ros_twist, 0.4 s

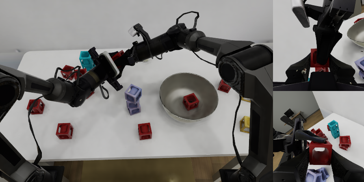R 378 72 197, 0 89 -45, 85 -24 -47, 45. L 379 74 198, 81 -56 -18, -53 -56 -64, 44. Camera -123 0 695, 59 2 -81, 1 -100 -2

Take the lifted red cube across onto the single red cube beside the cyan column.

right_twist: {linear: {x: -0.002, y: -0.032, z: 0.017}, angular: {x: 0.00, y: 0.00, z: 0.00}}
right_gripper: {position: 0.068}
left_twist: {linear: {x: 0.001, y: 0.000, z: 0.000}, angular: {x: -0.03, y: 0.01, z: 0.01}}
left_gripper: {position: 0.020}
